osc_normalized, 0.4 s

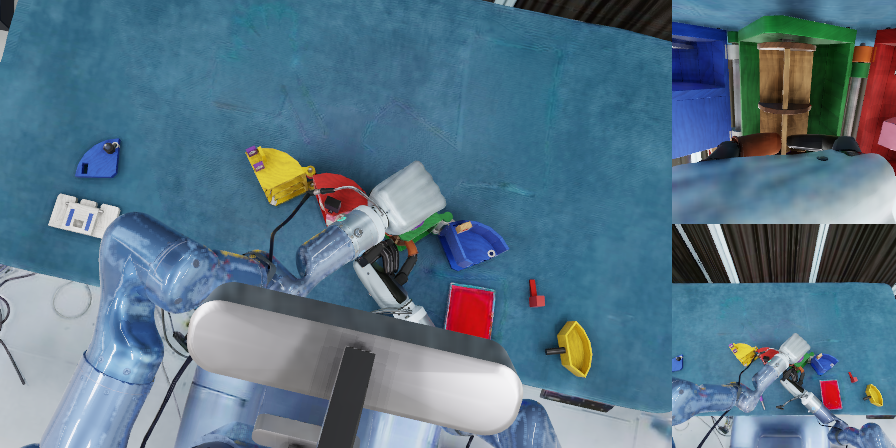R 416 -73 95, 96 -28 -1, 28 96 -5, 3, tips 5 105 99, -7 112 129, -13 79 74, -29 85 66, -47 88 59. L 428 -75 152, -12 -13 -98, 72 -69 1, 40, tips -1 98 118, 14 135 136, 23 76 92, 36 81 76, 55 87 71. Camera 216 -5 1103, 18 4 -98, 23 -97 0

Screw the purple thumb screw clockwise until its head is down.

[0.000, 0.000, 0.000, 0.002, 0.004, 0.003, 1.00, 0.000, 0.000, 0.000, 0.000, 0.000, 0.000, 0.000, 0.000, 0.000, 0.000, 0.000, 0.000, 0.000, 0.000, 0.000, -0.011, -0.013, -0.001, 0.000, 0.000, 0.000, 0.10, 0.001, -0.004, 0.006, 0.000, 0.000, 0.000, 0.000, 0.000, 0.000, 0.000, 0.000, 0.000, 0.000, 0.000, 0.000]
